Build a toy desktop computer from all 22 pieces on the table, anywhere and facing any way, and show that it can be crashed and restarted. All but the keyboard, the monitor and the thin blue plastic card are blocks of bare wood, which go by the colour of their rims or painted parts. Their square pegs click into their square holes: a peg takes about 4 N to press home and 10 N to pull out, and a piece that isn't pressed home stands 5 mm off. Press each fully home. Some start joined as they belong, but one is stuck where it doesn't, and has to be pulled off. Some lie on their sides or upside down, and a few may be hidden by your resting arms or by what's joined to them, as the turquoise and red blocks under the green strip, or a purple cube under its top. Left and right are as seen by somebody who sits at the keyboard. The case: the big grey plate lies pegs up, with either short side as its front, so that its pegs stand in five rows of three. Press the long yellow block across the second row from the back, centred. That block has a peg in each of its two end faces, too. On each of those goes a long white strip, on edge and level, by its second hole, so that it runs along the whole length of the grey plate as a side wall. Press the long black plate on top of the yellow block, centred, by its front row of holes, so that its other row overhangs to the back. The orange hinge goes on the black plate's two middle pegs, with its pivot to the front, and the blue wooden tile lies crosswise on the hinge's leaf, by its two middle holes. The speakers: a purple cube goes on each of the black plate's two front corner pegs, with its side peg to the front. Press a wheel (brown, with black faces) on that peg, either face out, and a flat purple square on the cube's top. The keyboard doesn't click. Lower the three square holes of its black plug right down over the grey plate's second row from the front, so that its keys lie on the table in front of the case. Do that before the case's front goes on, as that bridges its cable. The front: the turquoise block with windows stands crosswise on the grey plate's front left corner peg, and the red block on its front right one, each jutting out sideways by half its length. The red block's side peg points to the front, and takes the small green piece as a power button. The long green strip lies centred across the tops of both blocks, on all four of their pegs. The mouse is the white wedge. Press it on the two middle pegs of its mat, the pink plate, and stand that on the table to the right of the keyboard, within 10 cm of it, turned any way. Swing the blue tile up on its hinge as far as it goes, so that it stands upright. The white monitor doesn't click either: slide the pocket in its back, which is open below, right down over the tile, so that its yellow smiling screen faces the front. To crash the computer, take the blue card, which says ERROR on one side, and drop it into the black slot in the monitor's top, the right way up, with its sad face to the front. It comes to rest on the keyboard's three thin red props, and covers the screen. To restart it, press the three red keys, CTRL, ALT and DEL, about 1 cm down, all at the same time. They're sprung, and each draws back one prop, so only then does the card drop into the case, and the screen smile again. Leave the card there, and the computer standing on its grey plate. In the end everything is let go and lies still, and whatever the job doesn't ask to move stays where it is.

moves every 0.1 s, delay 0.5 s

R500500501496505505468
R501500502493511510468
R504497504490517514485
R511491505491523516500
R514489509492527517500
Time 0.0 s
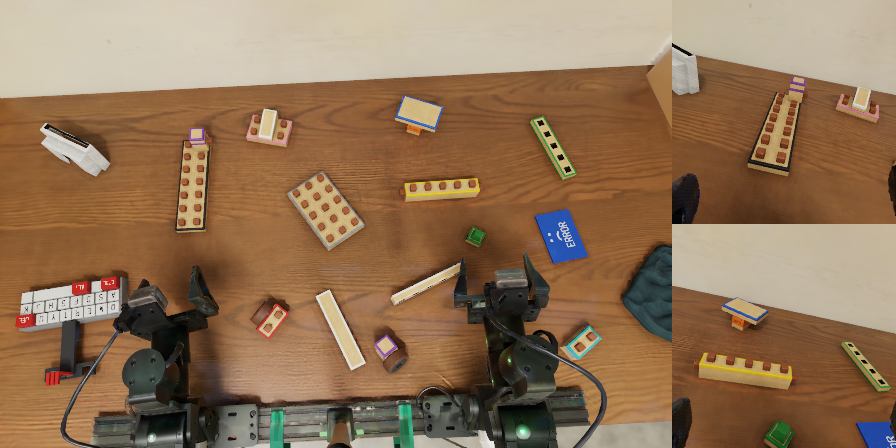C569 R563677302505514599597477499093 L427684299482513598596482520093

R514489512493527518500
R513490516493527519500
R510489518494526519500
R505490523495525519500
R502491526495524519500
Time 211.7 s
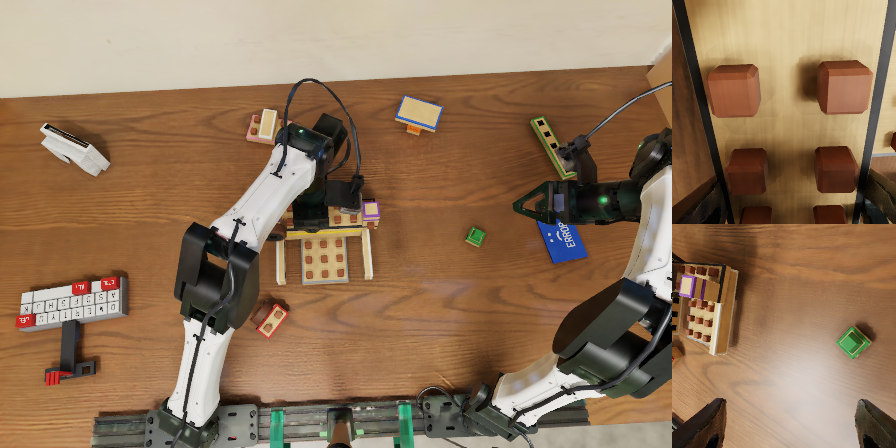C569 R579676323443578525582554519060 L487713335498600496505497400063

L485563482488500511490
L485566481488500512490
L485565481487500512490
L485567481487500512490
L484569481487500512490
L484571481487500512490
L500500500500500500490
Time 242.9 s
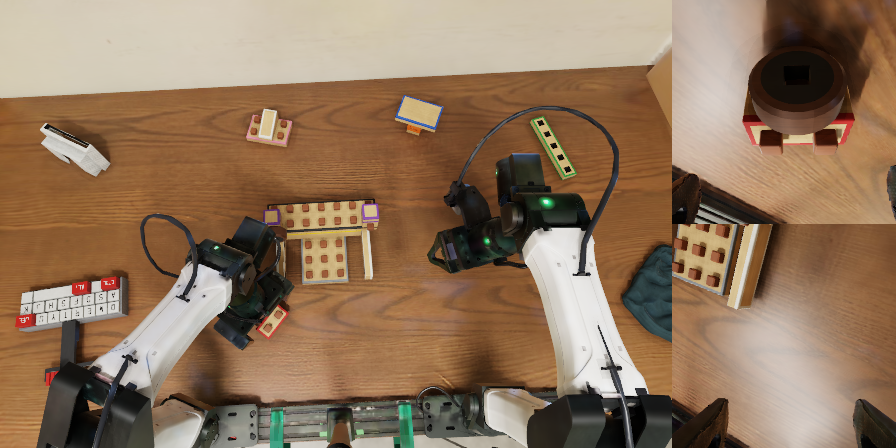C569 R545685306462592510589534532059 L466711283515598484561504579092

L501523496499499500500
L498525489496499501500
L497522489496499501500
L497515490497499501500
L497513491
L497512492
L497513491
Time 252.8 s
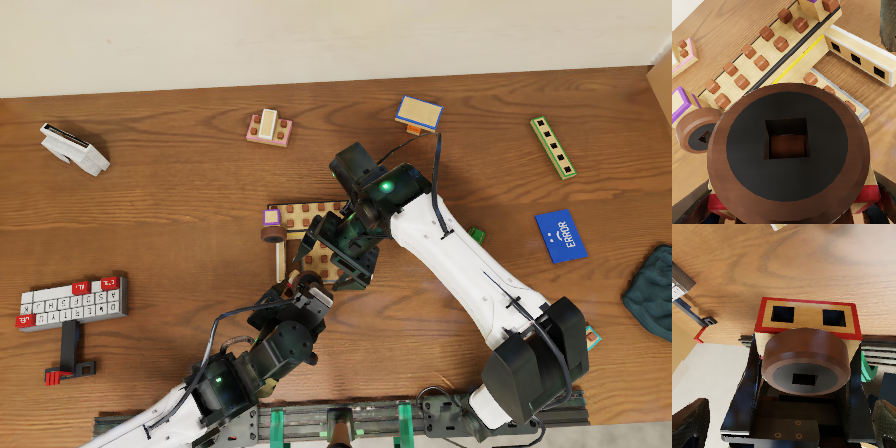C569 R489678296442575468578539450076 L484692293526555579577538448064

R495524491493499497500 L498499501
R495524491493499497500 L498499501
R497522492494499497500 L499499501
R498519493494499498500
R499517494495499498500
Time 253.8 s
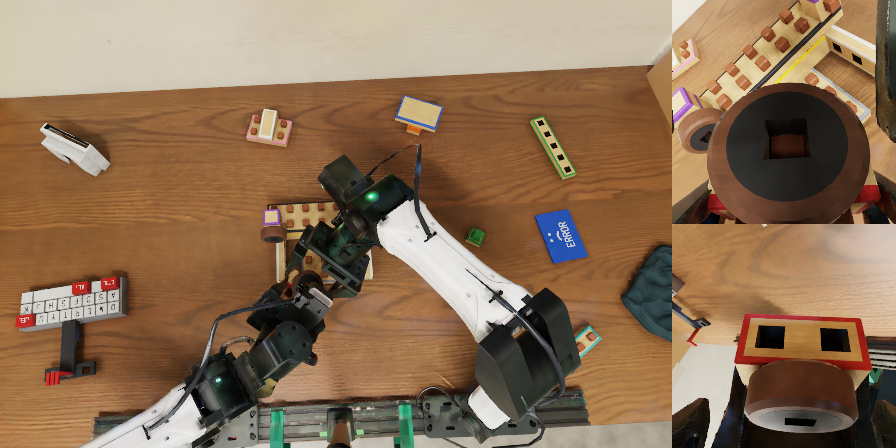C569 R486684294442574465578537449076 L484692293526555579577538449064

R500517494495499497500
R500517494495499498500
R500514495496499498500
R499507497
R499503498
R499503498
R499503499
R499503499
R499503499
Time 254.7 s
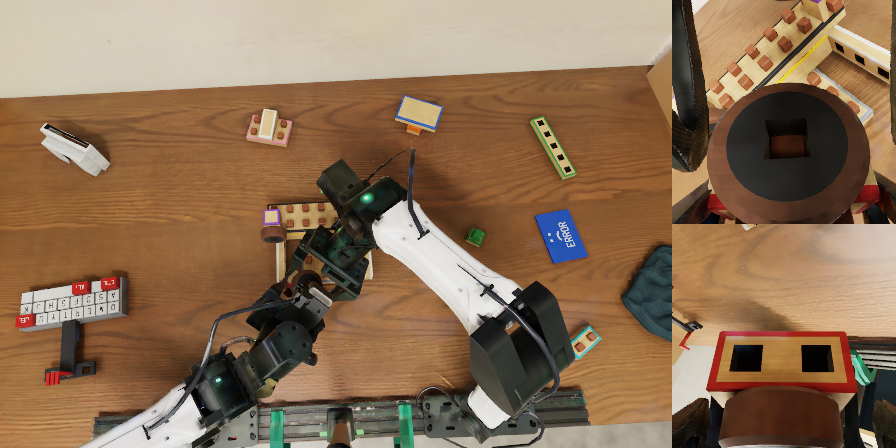C569 R486687292444574462579533448076 L484692294525555580577539449064

R499503499
R499503499
R499503499
R500502499
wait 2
R500501499500500500460
R500501499500500500460
R502502498499500499460 L499499501
R502502498499500499460
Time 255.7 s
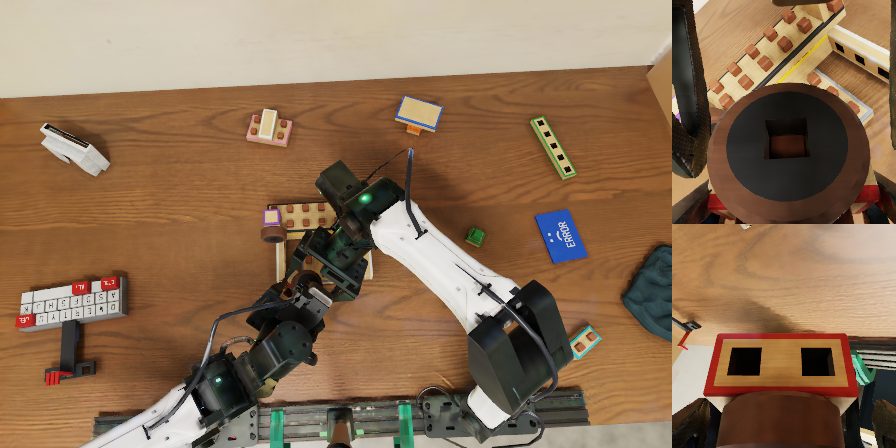C569 R486688292444574462579533448076 L484692294525555580577539449064

R502502498499500499460
R502502497
R502502497
R502502497
R502502498
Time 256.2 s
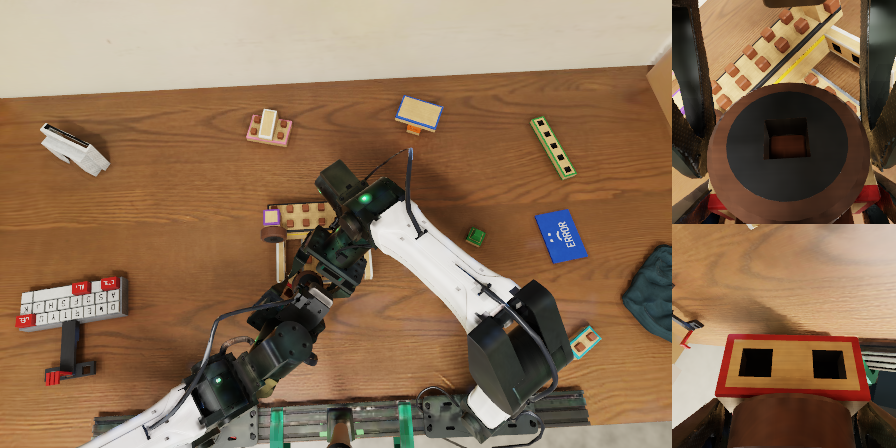C569 R485688293443573462579534449063 L484692293526555579577538449064

R502502497
R502502498
R502502498
R502502498
R502502498
R502502497
R502502498
R502501498
R502501499
R502501499
R502501499
R502501499
R502501499
R502501499
R502501499
R501501499
R501501499
R501501499
R501501499
R501501499
R501501499
R501501499499500499514
R501501499499500499506
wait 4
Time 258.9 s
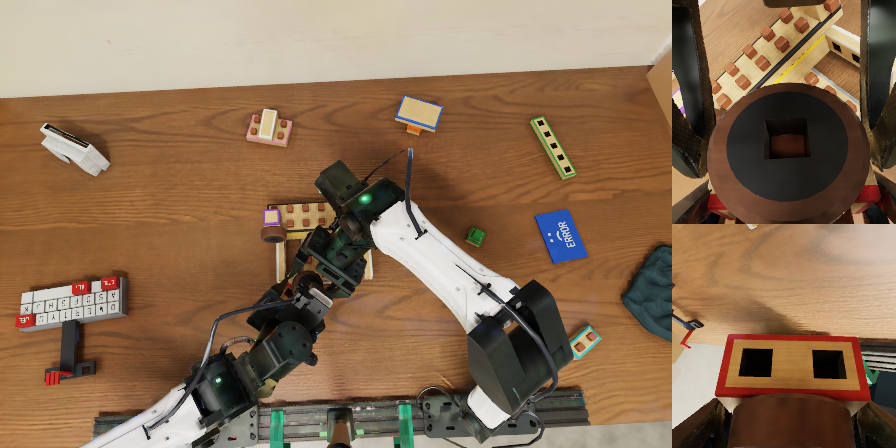C569 R485688293443573462579535449063 L484692293526555579577538449064

hold
R501496501497502503500
R501491500494503506500
R501491500494503506500
R500492498495502505500
R499494499497501503500 L499502500
R499495499497501502500 L499503500
R499495499498501502460 L499503500
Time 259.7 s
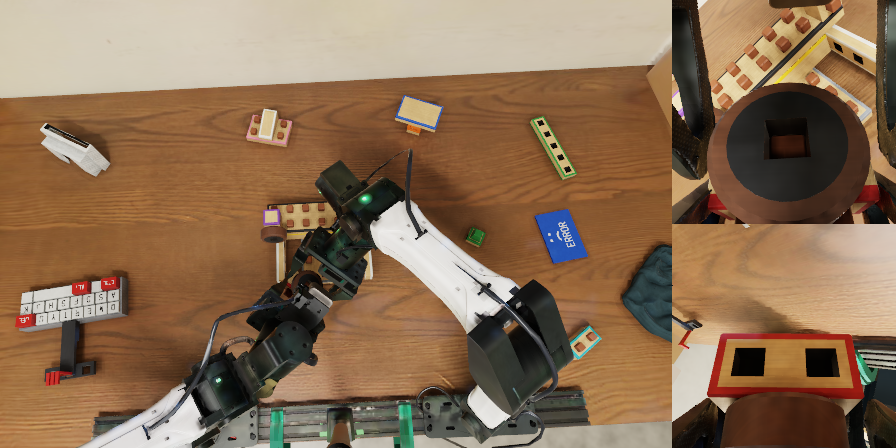C569 R485688292443573461579534448069 L484692294525555580577539449064

R500495499498500502460 L498503500
R500495500498501502460 L496502501
R500495500498501502460 L497502501
R500495499498501502460 L496502501
R500495499 L496502501
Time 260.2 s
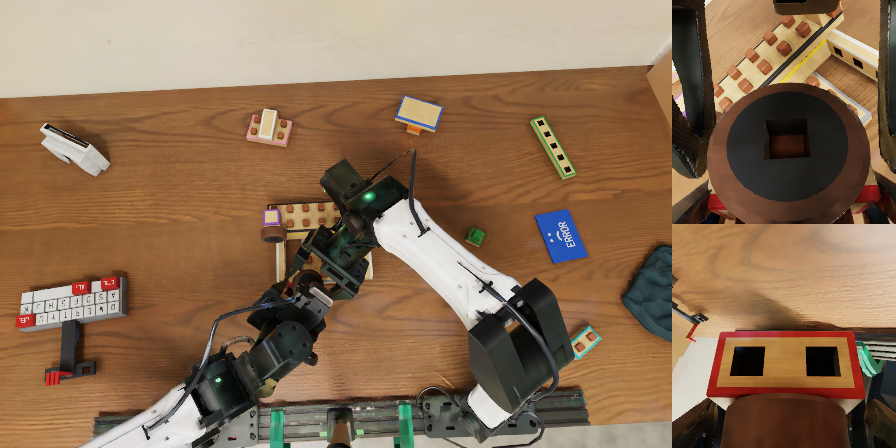C569 R485687292441570460577534446066 L484692294526555580577538448064

R500495499 L496502501
R500495499 L496502501
R500495499 L497502501
R499495499 L497502501
R499496499 L497502501
R499496499 L497502501
R499495499 L496502501
R500498499499500501517 L498503500
R500501500500500500517 L500505500499500501490
R500500499500500500514 L499505500
R499500503 L502505498
R500496504504500500500 L502505498
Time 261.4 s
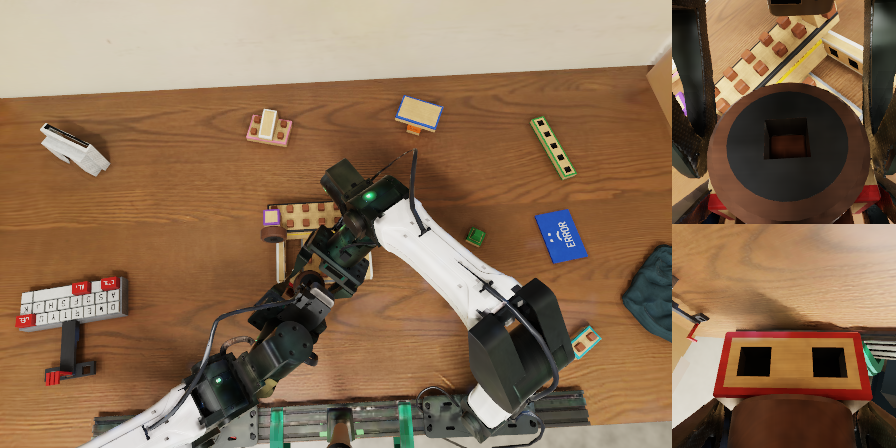C569 R486687292441570460577534445063 L485692293527555579576538448064

R500493504506500499500 L502505498
R501490504508499499500 L502505498
R501487506510499498500 L502505498
R501485506511499498500 L502505498
R500485506511499499500 L501504498
R500485506510499500500 L500504498
R500487506508499500500 L500504498
R499489506507500500500 L500504499
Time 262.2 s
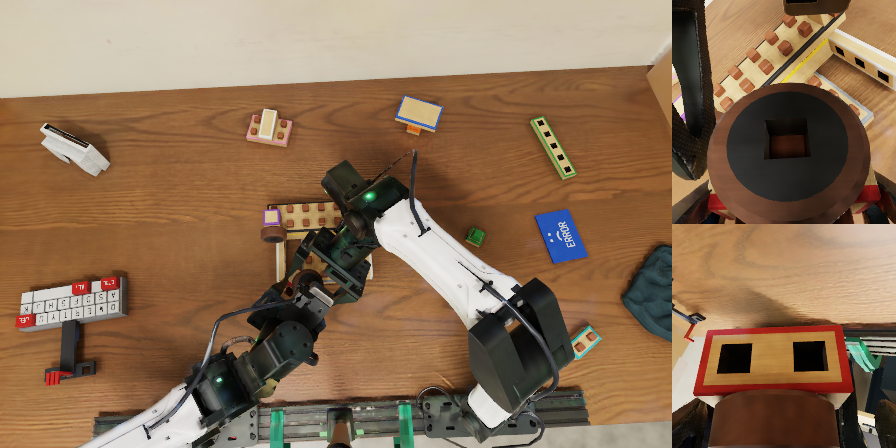C569 R486687291442570458577531445079 L484692294525554580577539449064

R499489506507500501500 L499504499
R498489506507500501500 L499504499
R498489506507500501500 L499504499
R498489506507500501500 L499504499
R498489506507499501500 L499504499
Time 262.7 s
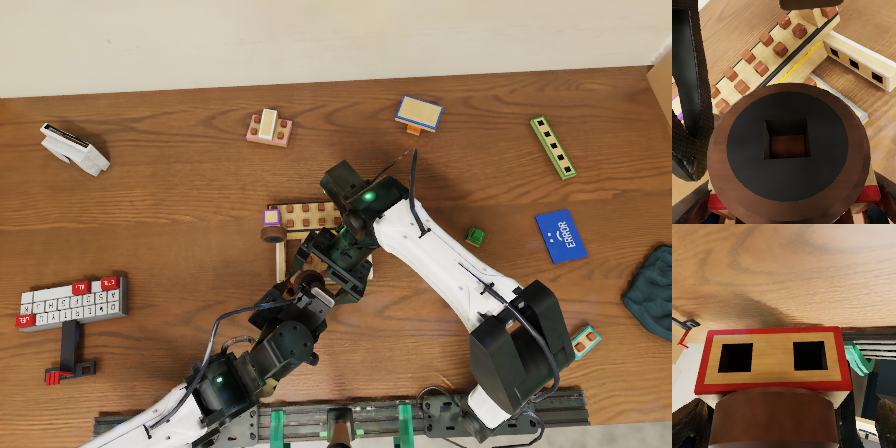C569 R487687291444573459578530446079 L485692294527555579576538448064

R498489506507499501500 L499504499
R498489506507499502500 L499504499
R498489506507500502500 L498503499
R498489506507500502500 L498503499
R498489505507500502500 L498503499
R498489506507500502500 L499503499
R498489505507499502500 L499503499
R498489505507499502500 L499503499
R498489506507499502500 L498503499
R498489506507500502500 L499503499
R498489506507500502500 L499503499
R498489506507500502500 L499503499
R498489505507500502500 L498503499
R498489505507499502500 L499503499
R498489505507499502500 L499503499
R498489505506500502500 L499503499
R498489505506500502500 L499503499
R498489505506500502500 L499502499
R498489505506499502500 L499503499
R498489505506499502500 L499502499
R496490507506499502500 L499503499
R493491509506499501500 L499502499
R491491511506498501500 L499503499
R491493511506498501500 L501502497
R492496510506498501500 L504503495498503500490
R494499508504499501500 L505503495498503500490
R495499508504499501500 L506502495498504499490
R495499508504499501500 L507502495498504499490
R496499506504499501500 L507502495498504498490
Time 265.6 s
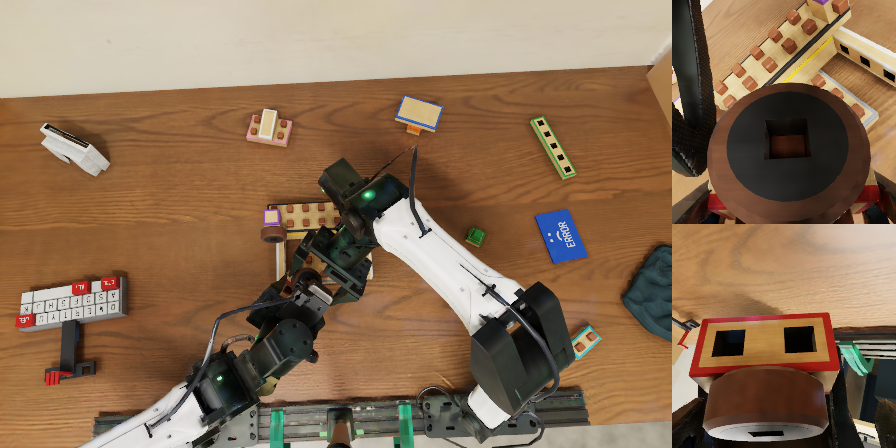C569 R487685292445574460579530447079 L483692295524554581577540451064

R498499505503499501500 L507502495498504498490
R498499505503499501500 L507501495498504498490
R497499505503499501500 L507502494498504499490
R497499505504499502500 L507502494498504499490
R497499505504499502500 L508501494498505499490
R497499505503499501500 L508501494498505498490
R498499505503499501500 L508501494498505498490
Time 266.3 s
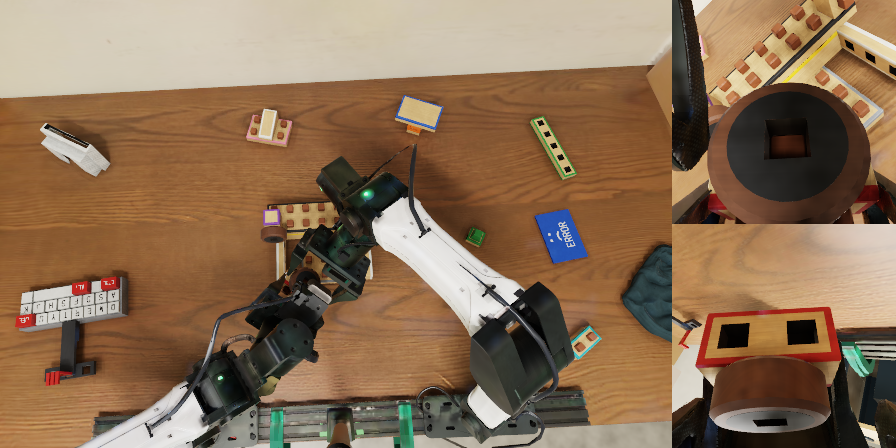C569 R487685292445574461579530447079 L483692295522555581578540452064

R497499506504499502500 L508501494498505498490
R497499506504499502500 L508501494498505498490
R497499505504499502500 L508501494498505498490
R497499505503499501500 L508501495498505499490
R498499505503499501500 L507501495499504499490
R497499505504499502500 L505500496499503499490
R497499505504499502500 L504500497
R497499505503499501500 L503500498
R498499505503499501500 L503500498
R497498506504499502500 L503500498
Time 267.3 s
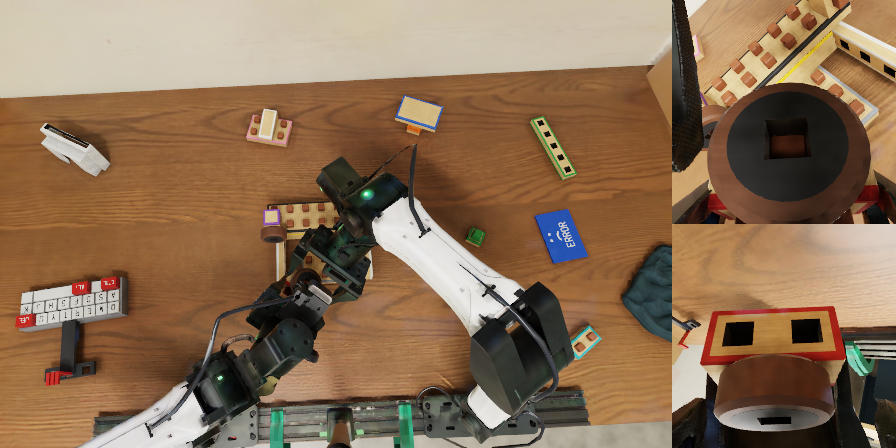C569 R487685292445574461579530447079 L483693294523556580577539450063

R497499505504499502500 L503499498
R497499505504499502500 L503499498
R497499505503499501500 L503499498
R498499505503499501500 L503499497
R497499505504499502500 L503499498
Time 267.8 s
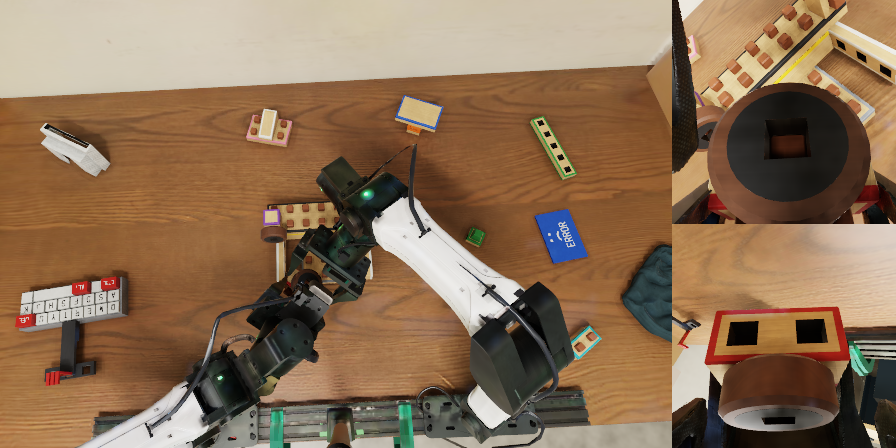C569 R487685292445574461579530447079 L484693294524556579577538449063

R497499505504499502500 L502499498
R497499505503499501500 L502499498
R498499505503499501500 L502499498
R497499505504499502500 L502499499
R497502505505499500492 L502499499
R497505503506498499492 L502499499
R498504503505498499500 L502499499
R497502504505499500500 L502499498
R497500505505499500500 L502499499
R497500505505499501460
R497499505504499501460
R499499503503499500460 L499498501
R499499504504499500460 L499498501
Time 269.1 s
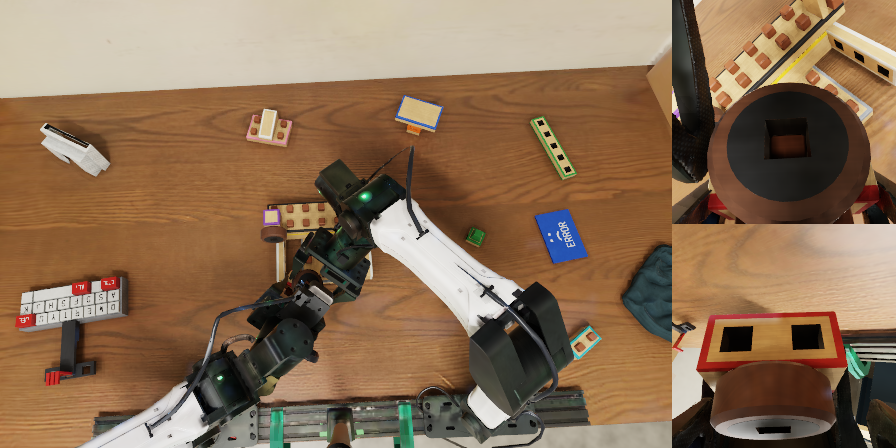C569 R487686291447575461580529448071 L484693294525556579577538449063

R499499504503499500460 L499498501
R499499503503499500490 L498498501
R499499504504499500490 L498498502
R499499504504499500490 L498498502
R499499503503499500490 L498498501
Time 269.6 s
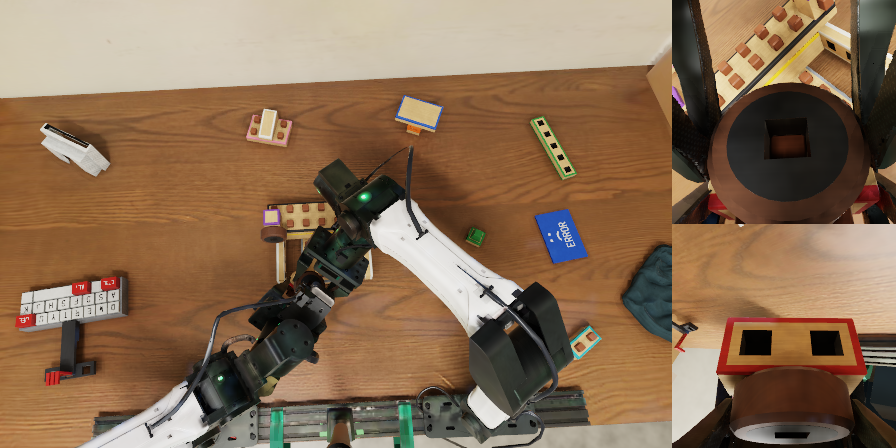C569 R486686292446575462580531448051 L485693293527557578576537447063

R499499504503499500490 L498498501
R499499504504499500490 L498498502
R499499504504499500490 L498498502
R499499503503499500490 L498498501
R499499503503499500490 L498498501
R499499504504499500490 L498498501
R499499504504500500490 L498498501
R499499503503499500490 L498498502
R499499503503499500490 L498498502
R499499504503499500490 L498498501
R499499504504499500490 L498498501
R499499504504499500490 L498498502
R499499504503499500490 L498498502
R499499503503499500490 L498498501
R499499504504499500490 L498498501
R499499504504499500490 L498498501
R499499504503499500490 L498498501
R499499503503499500490 L498498501
R499499504504499500490 L498498502
R499499504504500500490 L498498502
R499499504503500500490 L498498502
R498494501502500502490 L495510499499499504490
R497489499500500504490 L491521496496499507490
R497489499500500504490 L491520496496499507490
R497489499501500504490 L491520497496499507490
R497489499501500504490 L491520497496499507490
R497489499501500504490 L492519496496500507490
R497489499501500504490 L492519496496500506490
R497490499501500504490 L492519496496500506490
R497489499501500504490 L492520496496500506490
R497490499501500504490 L492520496496500506490
R497490499501500504490 L492520496496500506490
R497490499501500504490 L492520496496500507490
R497489500501500504490 L492519496496499507490
R496489500501500505490 L492518497497499506490
R496489500501500505490 L492516497497499506490
R496489500501500504490 L494512498498499504490
R496489500501500504490 L498504499499500501490
R496489500501500504490 L500500500500500500490
R496489500501500504490 L500503500
R496489500501500504490 L500503500
R496489500501500504490 L500503500
R496489500501500504490 L499503500
R496490500501500504490 L499504500
R496491500500500504490 L499504499
R496492500500500504490 L499505499
R496493499500499504490 L499506499
R496493499500499504490 L499506499
R497495500500500503490 L499506499
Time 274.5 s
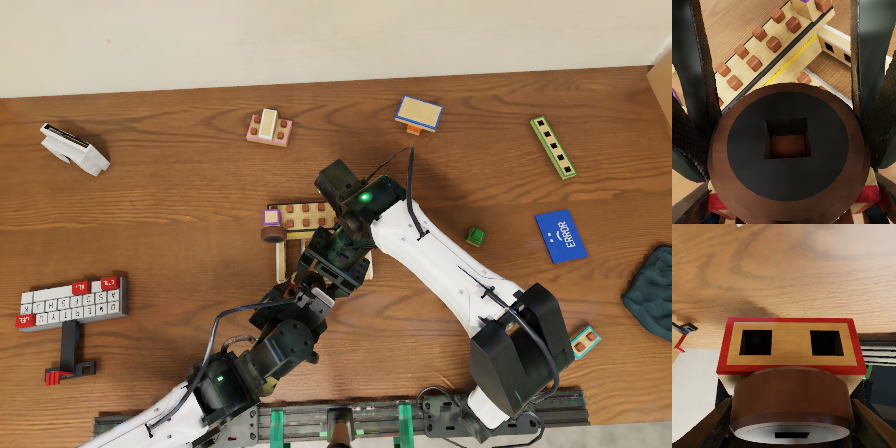C569 R486686292446575462580531448051 L485693293527556578576537447063

R499498500500500501490 L499506499
R500500500 L499506499
L499506499
L499506499
L499505499
L499505499
L499505499
L499505499
L499505499
L499505499
L499505500
R501498502501501501490 L497508498498500502490
R502497504503501502490 L495511497497499502490
R502496504503501502490 L494513497496499503490
R502495503504501503490 L493516496495499502490
R503495504505502504490 L492519495493499502490
R503495504504501503490 L492519495493498502490
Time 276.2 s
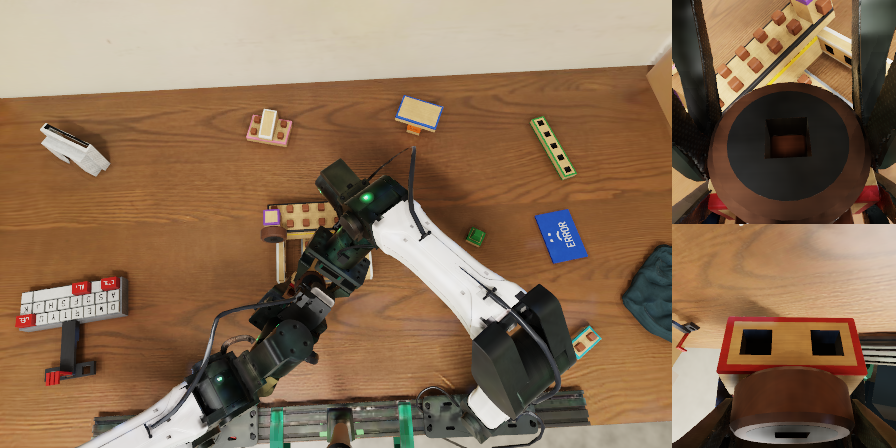C569 R487686292446575462579531448051 L485693293528556578576536447063

R502495505503500501490 L492518496494498501490
R501494505503499500490 L491517497495497502490
R500494506501499497490 L491517497497498505490
R500494507499498495490 L490517497499498508490
R499495508499498495490 L489517498499498509490
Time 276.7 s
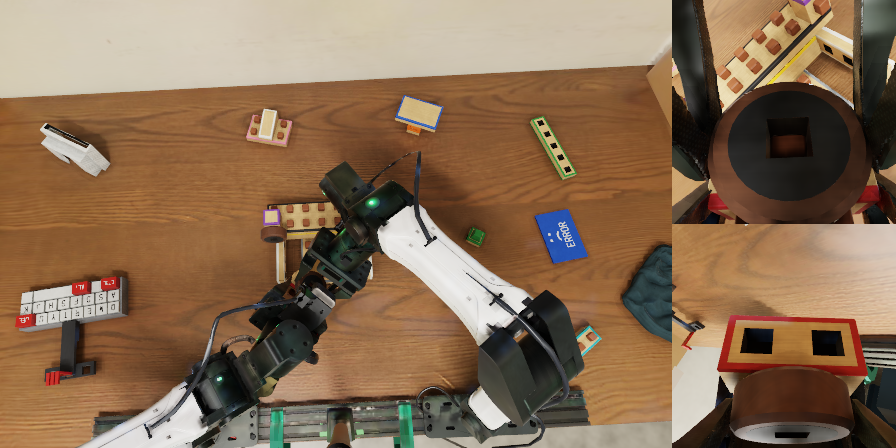C569 R487686291443574464578534447051 L485693293528556578575537446063

R497500508499498495490 L487519498499498511490
R497502507500500498490 L487521497497498510490
R498502507502500500490 L488522497496498508490
R498503507503501502490 L488522497494498506490
R499503505503501503490 L489522496493498504490
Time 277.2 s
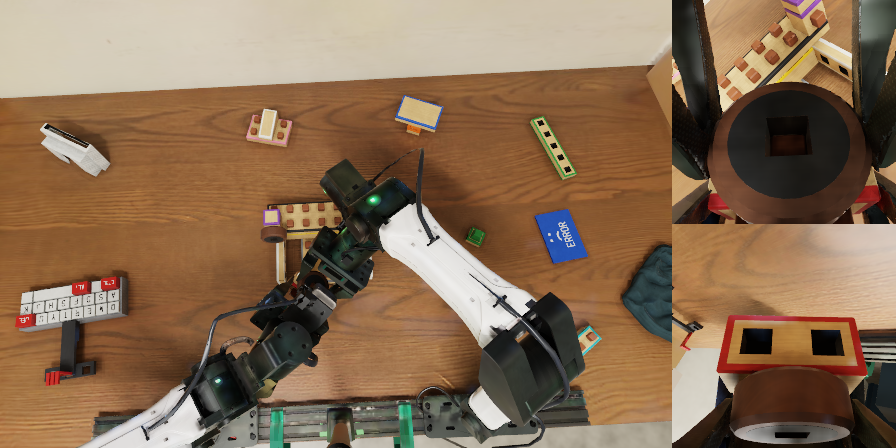C569 R488684291445575464579532447051 L486691293530554579576537446063

R500502504 L491521496494499504490
R502501504501501499490 L493518496495500504490
R502500504 L493518496495500504490
R502500505 L493518496495500504490
R501500505 L493518496495500504490
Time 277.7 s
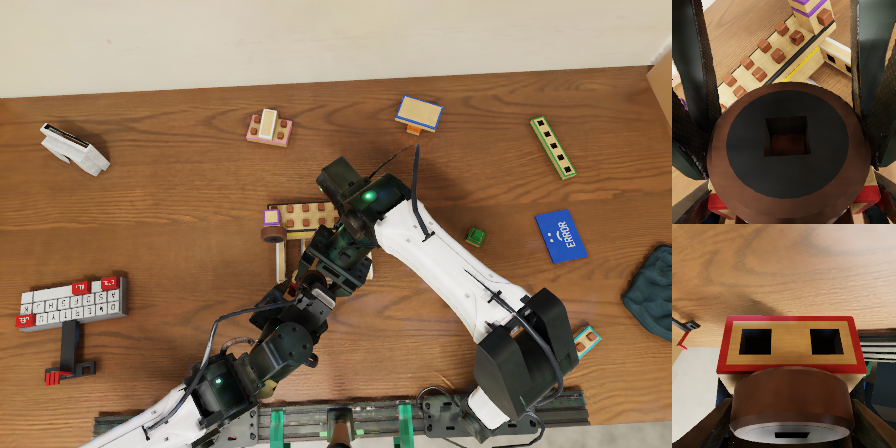C569 R487684292446575463579532448051 L485691293528554580576538448063

R501500505 L493518496495500505490
R501500505 L493518496495500504490
R501500505 L493517496495500504490
R501500505 L493517496495500504490
R501500505 L493517496495500504490
R502494505503502502490 L490521495494499505490
R502488506505502505490 L487525494494499507490
R503487505506502507490 L485529493492498506490
R504485505507503509490 L483534491490497506490
R503485506506503507490 L481537491489497508490
R503483507505502505490 L479539490489496509490
R502482508503501502490 L477539491492496512490
R501481509501500499490 L476538492494497516490
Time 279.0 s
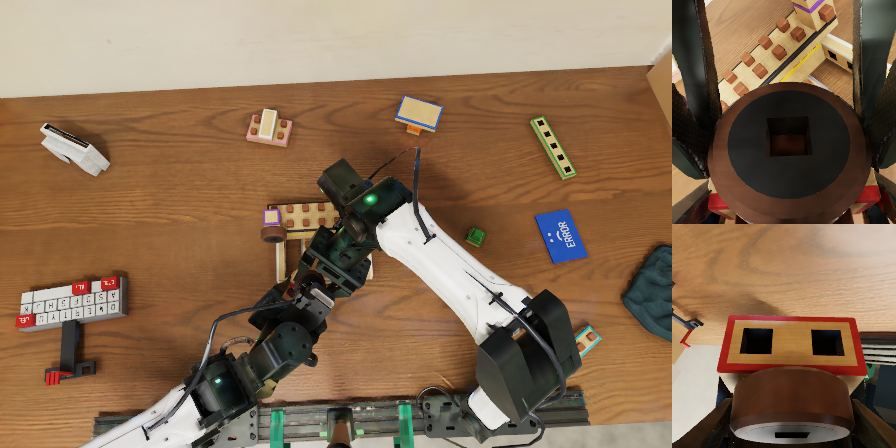C569 R487684292444575464579534449051 L485691293528554579576538448063

R500481511501500498490 L476537493495497517490
R499496511501499496490 L487520497499499512490
R498503504499499498490 L492512497498500506490
R498506504501500501490 L492514496496500504490
R499506503503500504490 L492516495494499501490
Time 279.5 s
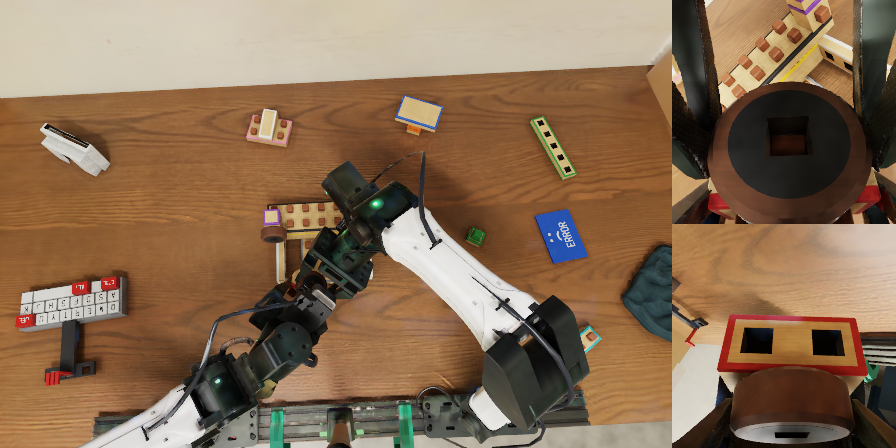C569 R487682291442573465577535447051 L484694292526557578574541446063

R500506500503500505490 L493517494492498500490
R503511497501500500490 L499508497495499498490
R504517499499500494490 L504499500498500497490
R505524501498500492490 L506495501500501496490
R504526501498500491490 L507492502501501495490
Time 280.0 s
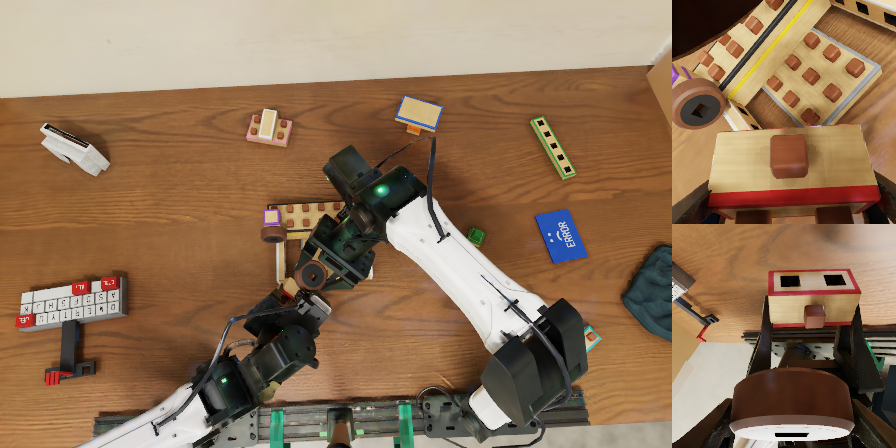C569 R487677294440574468576538447051 L479701291517561577570547447063

R504527501497499491490 L509490503501501495490
R504528500497499491490 L510488503501501494490
R504529501497499491490 L512485504502501493490
R503530501497499490490 L513483505502501492490
R504530501497499490490 L513483504502501492490
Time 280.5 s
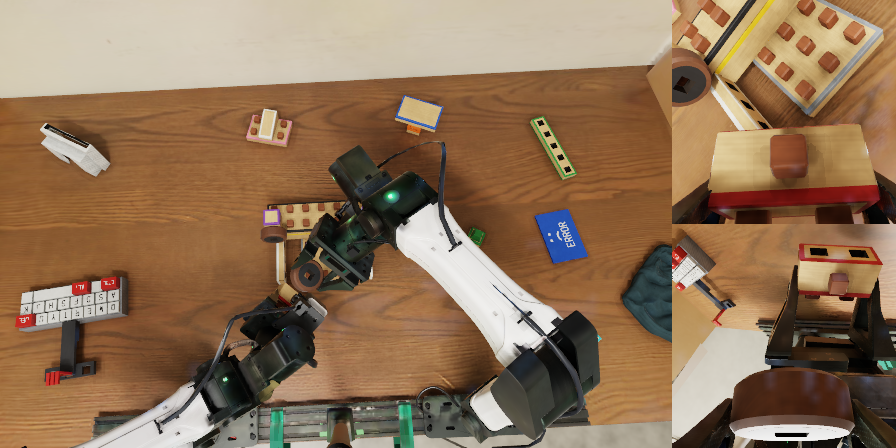C569 R486673293435569469573545448051 L477704290515565575570546445063

R504530502498500491490 L512484504502501493490
R504530503498500491490 L512484504502501493490
R504530502497500491490 L512484504502501493490
R504530502497500491490 L511484504502501493490
R504530502497500491490 L511485504502501493490
R504530502498500491490 L510486503501501494490
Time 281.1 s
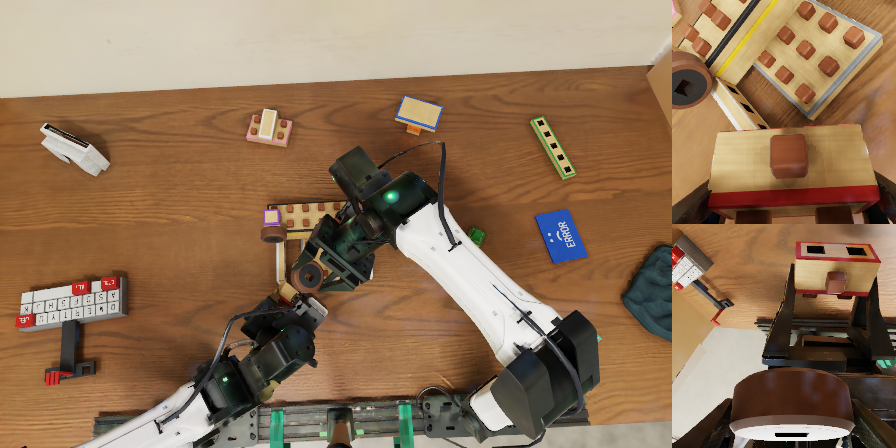C569 R486673293435569468573544448051 L478704290516564575570546446063

R504530502498500490490 L510486504501501494490
R505529502498500491490 L509486504502501494490
R505527501498500491490 L509485504502500494490
R504527501498499491490 L508485505502500495490
R504527501498499491490 L508485505503500495490
R504526501498500491490 L508485505503500495490
R504526501498500491490 L508485505503500495490
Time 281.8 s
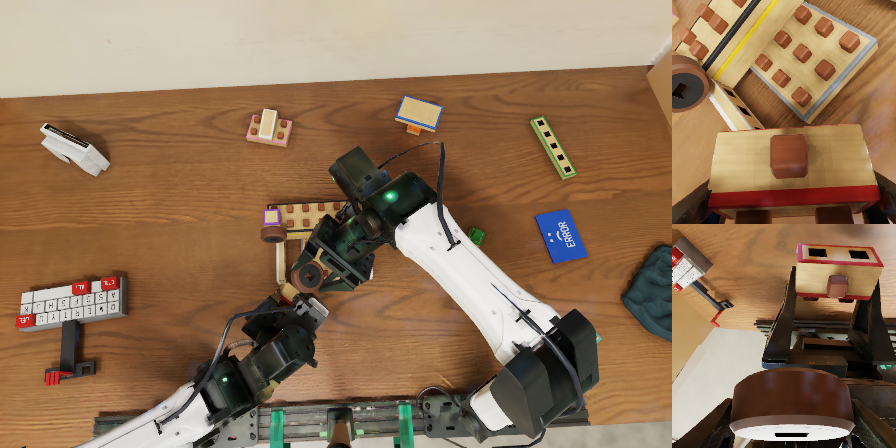C569 R486674293435569468573544448051 L478704290517565574570545445063

R504526501498499491490 L508485505503500495490
R504526501498499491490 L508485505503500495490
R504526501498500491490 L508485505502500495490
R504526502498500491490 L508485505502500495490
R504526501498499491490 L507486505502499495490
R504526500498499491490 L506486505503499495490
R503524500498499492490 L503490504502499497490
R503523499498499492490 L502492503502499498490
R503523499498499492490 L501494503
R503523499498499492490 L501494503
R503524499498499492490 L501494503
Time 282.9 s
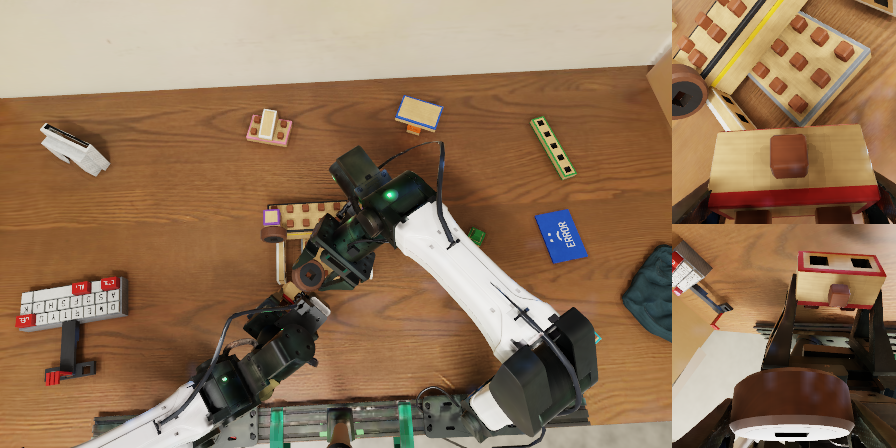C569 R487675294436570469573544447051 L480702290519564574571544444063

R505512509499499495490 L499497498499501499490
R506498518500500499490 L497501492497503501490
R506488523502500502490 L496504490496503502490
R505488528510499500490 L497508488492507503490
R506494527515498495490 L498510487489512504490
R508500522519497490490 L501508487487515503490
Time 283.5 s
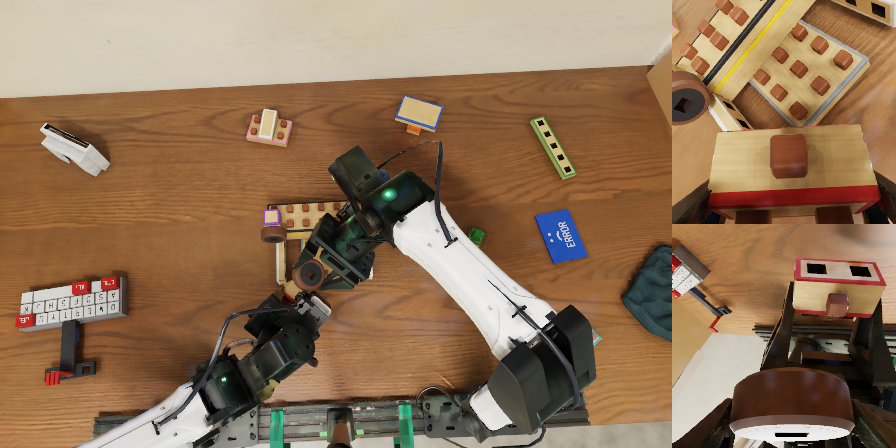C569 R487676294437571468574542447051 L481701290521563575571543444063

R512505520522498485490 L505507487486518502490
R515507518524499483490 L508508487486520501490
R516502516526499483490 L510508486486522500490
R519498515529498483490 L512509486486523499490
R523500513528498483490 L514510486486523498490
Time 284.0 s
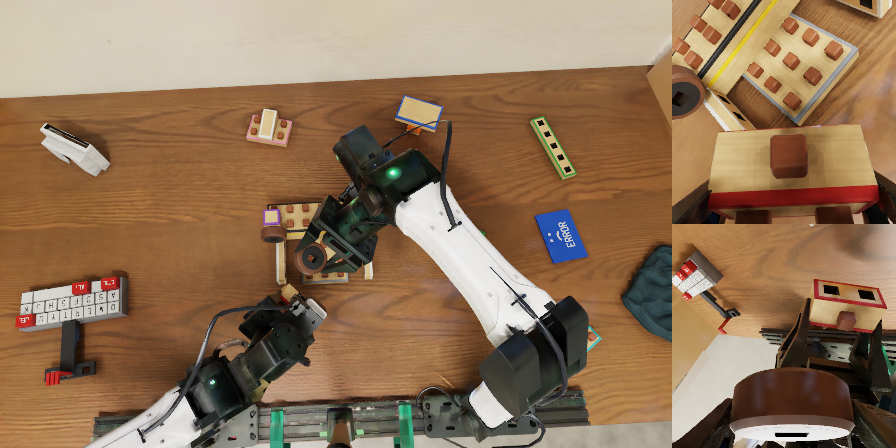C569 R488671301437572472574545450051 L479701288524567570568540438063

R526506512527499481490 L515513485486524497490
R528510512527500481490 L516515484487524496490
R530513512527500480490 L517515485488524494490
R532513513527500480490 L518514486489523491490
R533516513527500480490 L517515487490523489490
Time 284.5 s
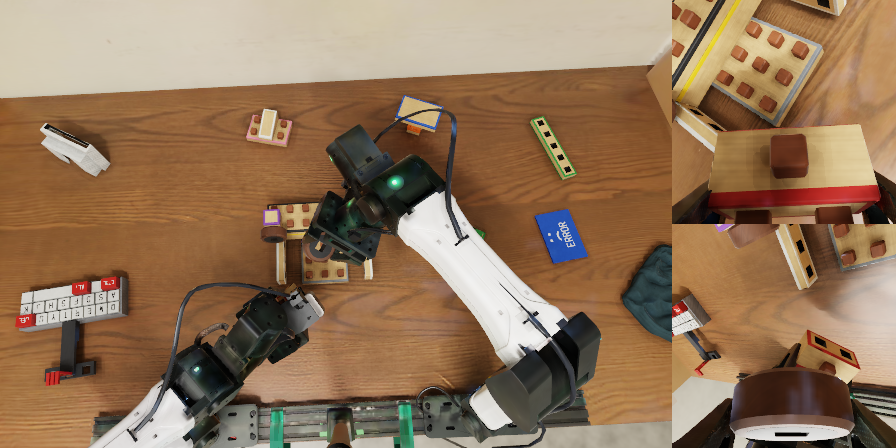C569 R492672305449586493581545464051 L480700288537575556557530423063

R533519512527500480490 L517518486491522488490
R534522511527500480490 L515522483491522488490
R533524511527501479490 L512528479490522488490
R532526510526501479490 L507534475489521488490
R532528510526502479490 L506535473490520487490
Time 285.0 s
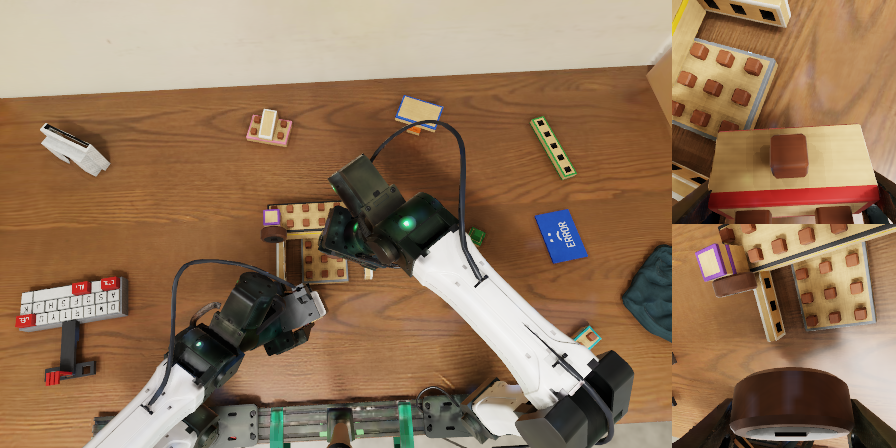C569 R499676308463591520589541480051 L485703288553576538540517410063

R531529510526502479490 L505532472491519485490
R529529508525502478490 L503530471491518485490
R524518506519503482490 L501523471491515489490
R523515506518504483490 L500520471492513489490
R519511508519504485490 L500517474494512488490
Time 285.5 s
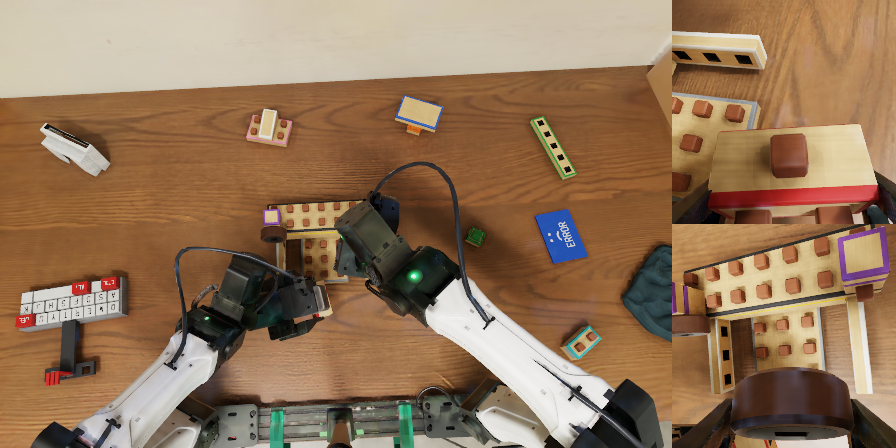C569 R506687310475584548595531494051 L491708291571566525523512403063

R518514505518503485490 L498520473492511489490
R518512503515504485490 L497522472490509492490
R517510503512504485490 L497520473491507495490
R515508503510504487490 L497519474491505497490
R514507503509504488490 L496521475490504499490
